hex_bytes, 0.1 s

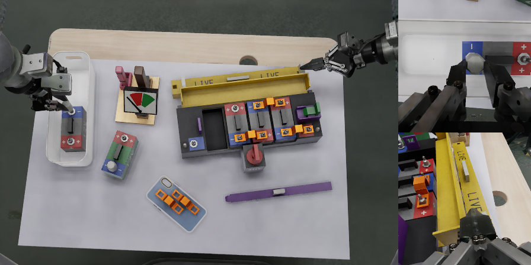R 251 1127 468, -85 52 -3, -3 1 100, 0. L -314 1115 370, 25 97 0, 3 -1 -100, 19. Camera 1230, 0 97 26, 100 0 0

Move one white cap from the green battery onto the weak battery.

800800800800800800FFF8037F77F6800800800FFF
